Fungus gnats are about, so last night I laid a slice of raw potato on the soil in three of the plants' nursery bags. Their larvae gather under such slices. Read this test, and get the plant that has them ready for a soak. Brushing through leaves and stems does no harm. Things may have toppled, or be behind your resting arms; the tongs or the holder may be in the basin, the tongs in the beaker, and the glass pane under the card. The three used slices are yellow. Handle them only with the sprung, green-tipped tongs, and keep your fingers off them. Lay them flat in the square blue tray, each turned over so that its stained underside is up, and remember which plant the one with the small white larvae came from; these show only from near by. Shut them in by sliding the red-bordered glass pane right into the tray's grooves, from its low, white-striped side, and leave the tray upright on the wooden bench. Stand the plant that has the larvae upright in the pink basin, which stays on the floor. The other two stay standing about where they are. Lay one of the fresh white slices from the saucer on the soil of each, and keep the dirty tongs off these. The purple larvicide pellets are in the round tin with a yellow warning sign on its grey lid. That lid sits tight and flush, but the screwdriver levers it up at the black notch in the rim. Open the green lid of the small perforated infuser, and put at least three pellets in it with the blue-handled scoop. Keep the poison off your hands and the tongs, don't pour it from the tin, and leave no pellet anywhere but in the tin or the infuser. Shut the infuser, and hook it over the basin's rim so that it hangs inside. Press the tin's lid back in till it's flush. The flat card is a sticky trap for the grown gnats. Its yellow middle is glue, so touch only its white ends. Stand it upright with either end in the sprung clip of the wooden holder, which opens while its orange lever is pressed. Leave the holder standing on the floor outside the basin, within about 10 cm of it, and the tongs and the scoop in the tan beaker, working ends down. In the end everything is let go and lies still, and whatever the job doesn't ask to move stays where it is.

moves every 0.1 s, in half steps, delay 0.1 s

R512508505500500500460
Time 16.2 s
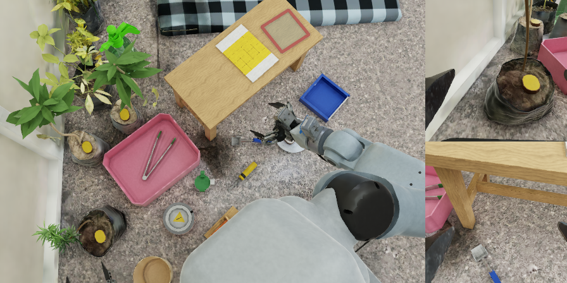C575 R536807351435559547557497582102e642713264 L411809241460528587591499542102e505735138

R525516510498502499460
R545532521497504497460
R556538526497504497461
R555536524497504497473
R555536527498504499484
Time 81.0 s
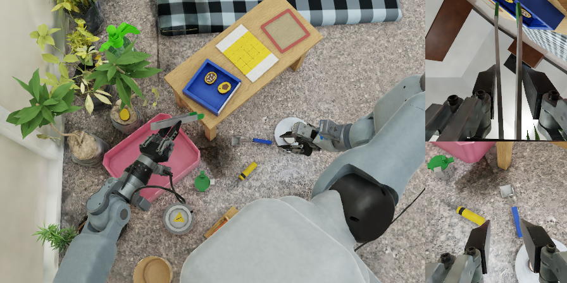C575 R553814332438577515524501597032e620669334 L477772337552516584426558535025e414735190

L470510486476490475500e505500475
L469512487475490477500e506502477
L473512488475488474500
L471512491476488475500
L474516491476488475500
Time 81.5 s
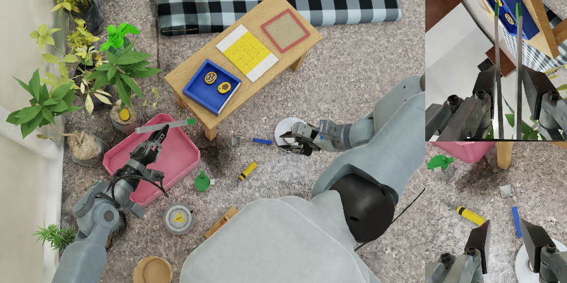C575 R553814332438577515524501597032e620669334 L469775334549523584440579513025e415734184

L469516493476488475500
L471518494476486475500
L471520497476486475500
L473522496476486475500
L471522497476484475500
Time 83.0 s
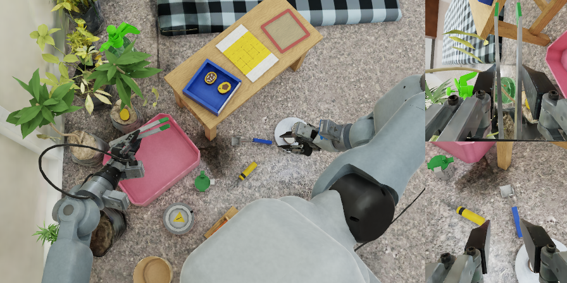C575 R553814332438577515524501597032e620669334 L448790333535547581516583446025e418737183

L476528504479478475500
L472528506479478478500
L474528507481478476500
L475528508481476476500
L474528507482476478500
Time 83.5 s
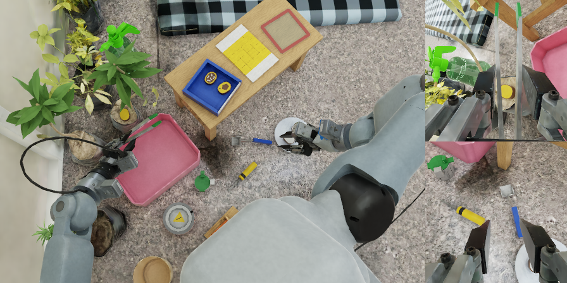C575 R553814332438577515524501597032e620669334 L442797334530554579544565438025e420740186

L476528507482476478500
L475530505482474478500
L476528507482474478500
L476530507482476478500
L477530509484474479500
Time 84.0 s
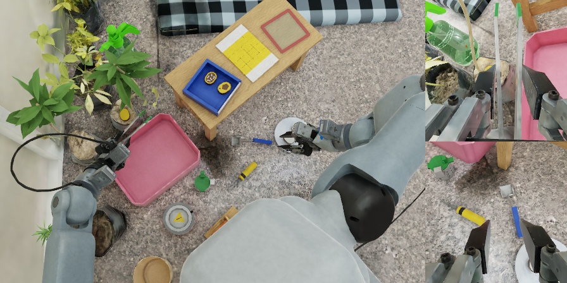C575 R553814332438577515524501597032e620669334 L437802335525560576566546441025e423744189

L474530510484472479500e526524519
L477528509485472477500
L477530509485472477500
L475532508484472479500
L477530509485472480500
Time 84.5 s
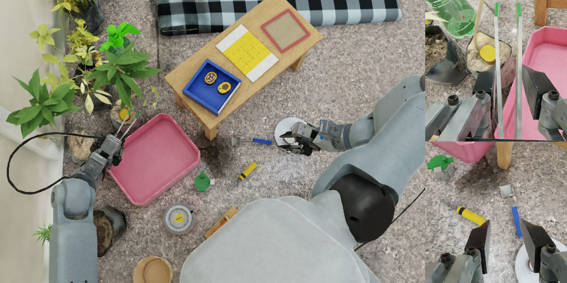C575 R553814332438577515524501597032e620669334 L431810338520567572587521456025e428749194

L477528509488474483500
L485522506492482488500
L487520503493486489500
L489518504495486491500
L488518505494486492500
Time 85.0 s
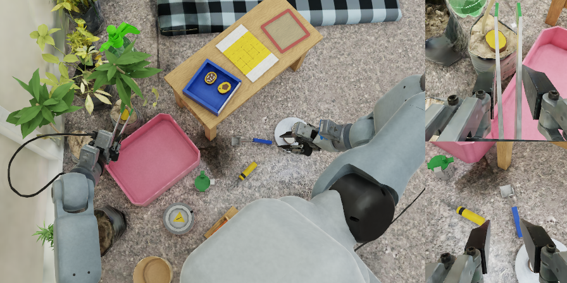C575 R553814332438577515524501597032e620669334 L428814340516570570595508470025e432752199

L492518504494488492500
L492512504497490495500
L489512504497490495500
L492514504495490493500
L494512501497494495500
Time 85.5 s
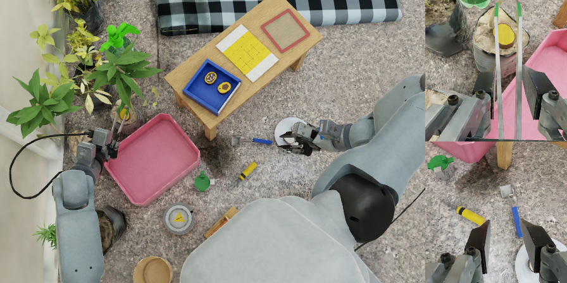C575 R553814332438577515524501597032e620669334 L426816341514571569597502478025e434753201

L496506502
L497504500
hold
hold
hold
L500502500500500500514
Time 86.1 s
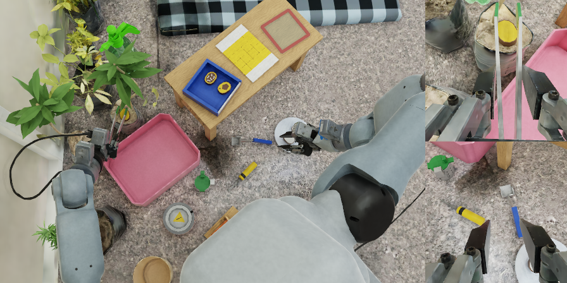C575 R553814332438577515524501597032e620669334 L425817341514572568598500479025e435754202

L500502500500500500509
hold
hold
hold
hold
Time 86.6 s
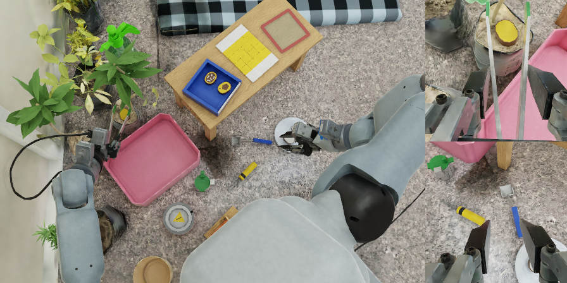C575 R553814332438577515524501597032e620669334 L425817341514572568598500479036e435754202

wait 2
L500506500
L502510501
L500520503497500500500
L500526503
L499524502
L497520500
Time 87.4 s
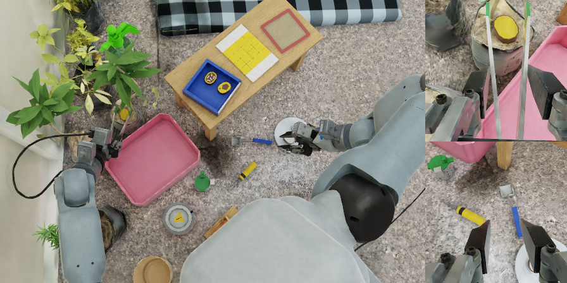C575 R553814332438577515524501597032e620669334 L426822341515572568598500479036e435754203

L497516500
L497516500
L497514500
L498512499
L498510499
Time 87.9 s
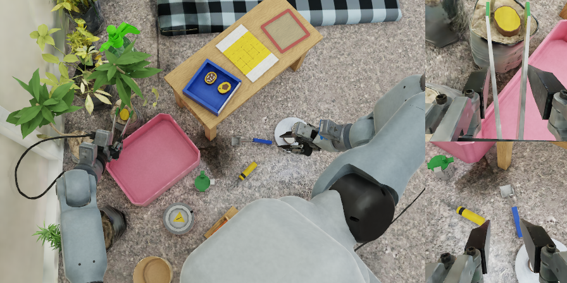C575 R553814332438577515524501597032e620669334 L426825341515572568598500479036e436754204

L500508500
L498506499e492494501
Le490494500
L496500499
L496500499
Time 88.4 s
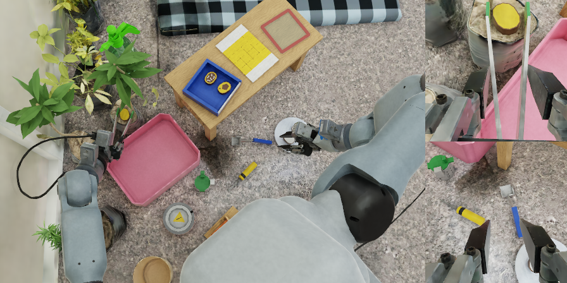C575 R553814332438577515524501597032e620669334 L426826341515572567598500479036e435754204

L497500500
hold
L498500499499500502484
L498500499499500502484
L500498500500500500487
L502498501500500500490
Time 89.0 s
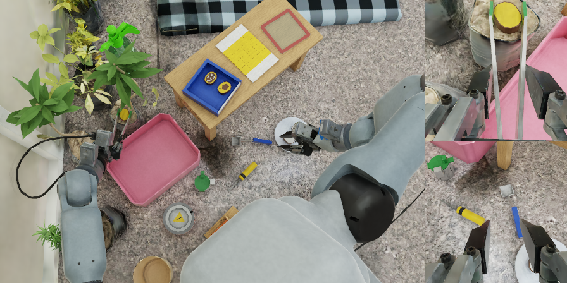C575 R553814332438577515524501597032e620669334 L426826341514573567598500479031e435754204

L500498500500500500490
L500498500500500500490
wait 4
L502490501
L502478501
L503462503505506504490
L505450504506512508490
L510456503509520515490
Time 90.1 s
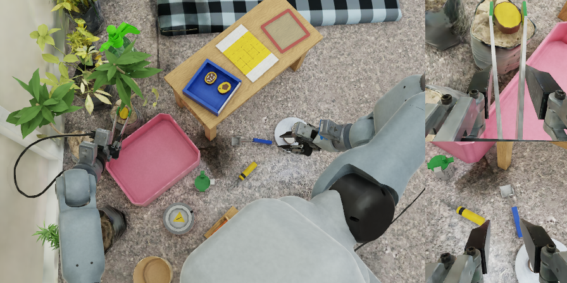C575 R553814332438577515524501597032e620669334 L426821341514572568597502477031e433753203

L519462505513526519490
L522470502513530519490
L520472501513530519490
L517470504513530521490
L520474501515528523490
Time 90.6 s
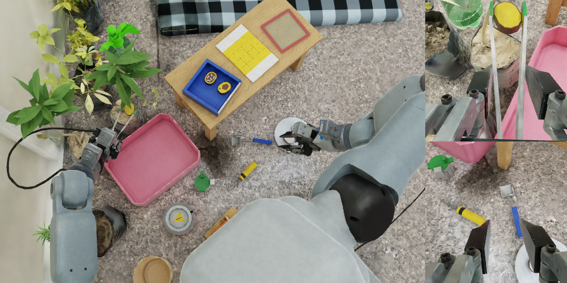C575 R553814332438577515524501597032e620669334 L429812342519567572588521457031e427749200

L522474502516528521490
L520476501515528520490
L517474501515526523490
L519474502515526523490
L522474502516526521490
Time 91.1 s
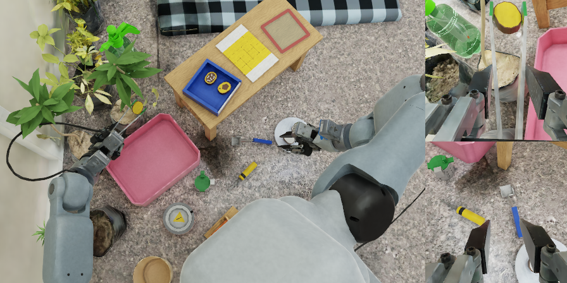C575 R553814332438577515524501597032e620669334 L433805343524561575569544442031e423745197

L519474502518526522490
L517476501518526522490
L519476502518524522490
L517474504518522522490
L520476504518522522490
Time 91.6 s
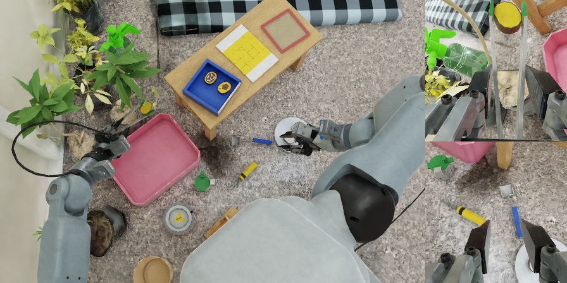C575 R553814332438577515524501597032e620669334 L438798344531554579541567438031e419741196

L520476504519522524490
L522476502519522524490
L522476502519522524490
L520476504519522524490
L519478502519520524490
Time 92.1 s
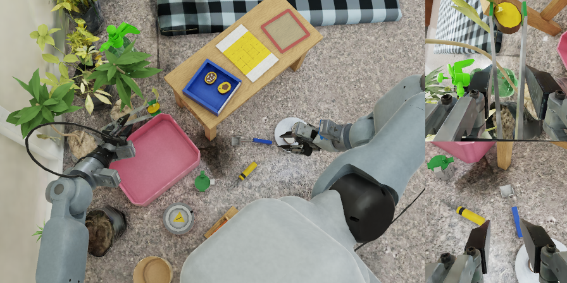C575 R553814332438577515524501597032e620669334 L443792345535547581516582445031e417739195

L520478501519520524490
L516488500511512512490
L507496501e506506499
hold
hold
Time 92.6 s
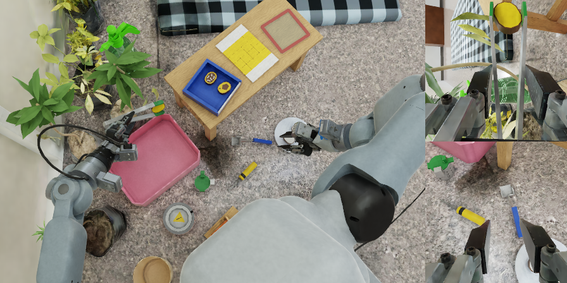C575 R553814332438577515524501597032e620669334 L446788345538543582500589453031e417738195

hold
L507494501508508512490
L516484503518516522490
L523476503522518523490
L522476502522518523490
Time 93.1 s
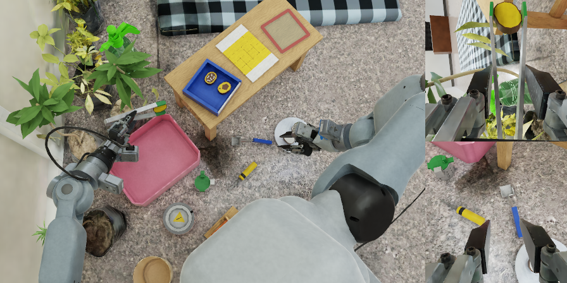C575 R553814332438577515524501597032e620669334 L448786346540539583485592463031e417738195

L523478501522518523490
L523478503522516523490
L524478502522516523490
L524478502522516523490
L523478503524514525490
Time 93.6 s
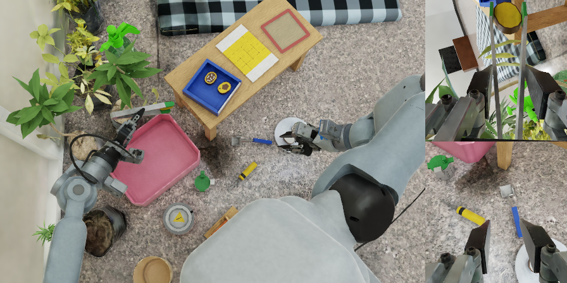C575 R553814332438577515524501597032e620669334 L454780347545532584461591486031e416737195

L525478505525514523490
L526480503525514523490
L523482503524514525490
L525484505524512525490
L526484506525512523490
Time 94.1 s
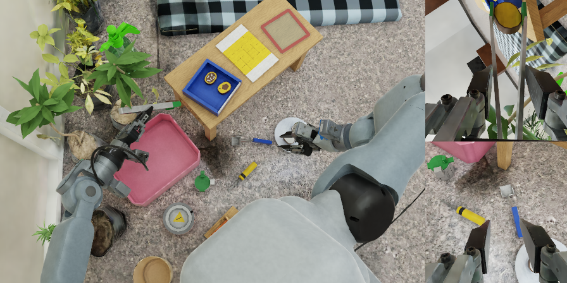C575 R553814332438577515524501597032e620669334 L459776348548524584441580511031e415736196

L530486504525512523490
L527486504524510525490
L527488504525510523490
L532486505527510524490
L532492505527510524490
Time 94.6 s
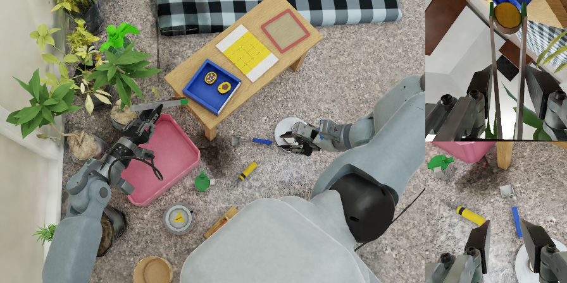C575 R553814332438577515524501597032e620669334 L466772349551516584428562532031e415736198

L532492505525510523490
L532494505525508523490
L533494504525506523490e514516509
L537498505525506523490e517518511
L539498506525506520490
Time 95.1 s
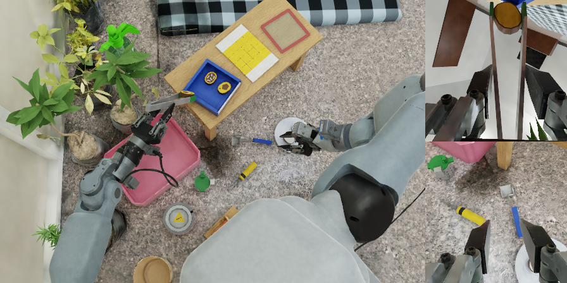C575 R553814332438577515524501597032e620669334 L474770350555509583420534549031e416738202

L541502507525506520490
L545508506525504520490
L527510504514502511490
L523512503508502506490
L522512505508500509490
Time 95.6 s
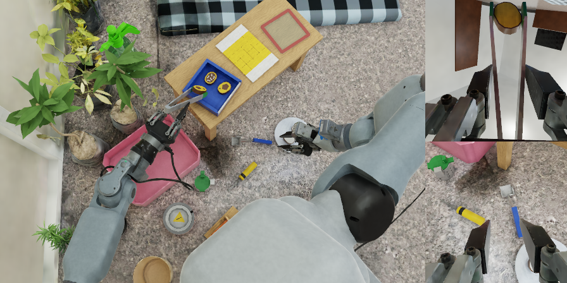C575 R553814332438577515524501597032e620669334 L483770351557502582419511557031e420742206

L527512504509500508490
L524510502508500506490
L516510503505500504490
L513506503503500503490
L513508503503500503490
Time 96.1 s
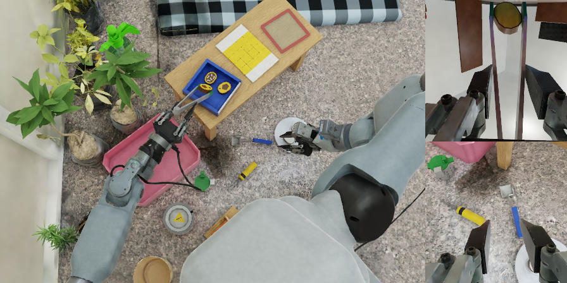C575 R553814332438577515524501597032e620669334 L488772352558500582418503558031e422744208

L514508501
L514510501503500503490
L509508502
L504506501
hold
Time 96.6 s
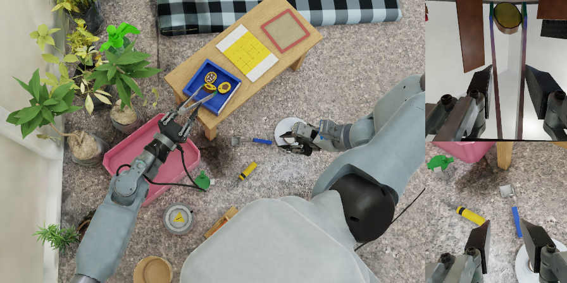C575 R553814332438577515524501597032e620669334 L491774353558499581419500558031e423745209

hold
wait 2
L500504500
L500508500
L500518500
L500524500
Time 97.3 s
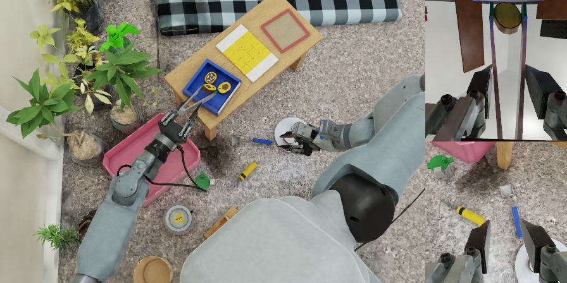C575 R553814332438577515524501597032e620669334 L491775353558499582418500558031e424745209

L501522498
L500518500
L501514498
L501516498
L501516498
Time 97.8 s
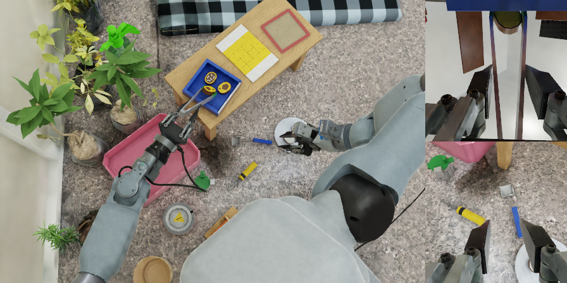C575 R553814332438577515524501597032e620669334 L491779353557499582418500557031e425746210

L501514498
L501512498
L501508498
L501504498e508508496
Le508506496
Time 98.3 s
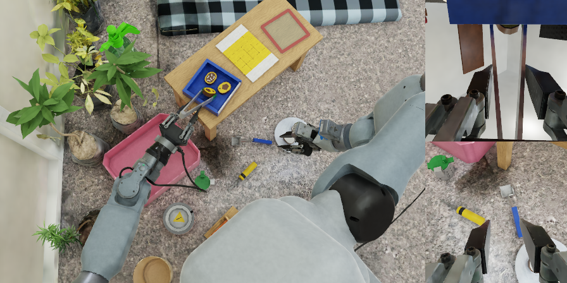C575 R553814332438577515524501597032e620669334 L491782353558499582418500558031e426747210

hold
L499498502500500500509
hold
hold
hold
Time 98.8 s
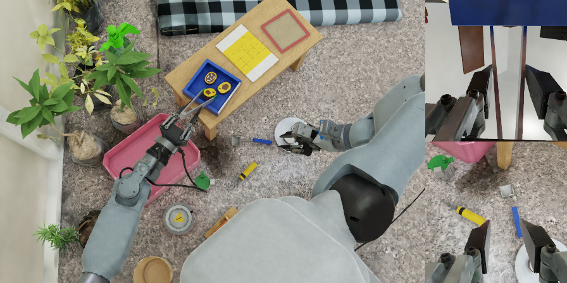C575 R553814332438577515524501597032e620669334 L491782353558499582418500558032e427748210

hold
hold
hold
L500494500
L500486500
L500472500
